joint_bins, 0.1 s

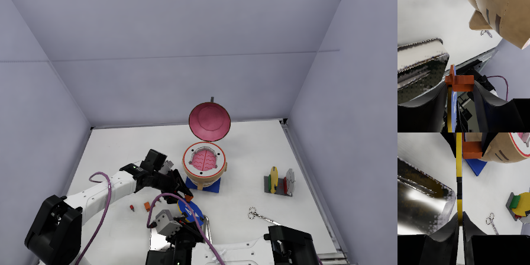R joints 84 97 66 -51 60 33, 165 -29 141, 86 -1 -51, 37 -68 64, 5. L joints -32 100 69 -29 33 -64, 270 -1 130, 5 -68 -73, 38 -66 65, 37. Camera -46 -53 878, 65 -1 -76, -4 -100 -2

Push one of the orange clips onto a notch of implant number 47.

127 129 129 129 130 129 0 126 127 128 125 131 128 0
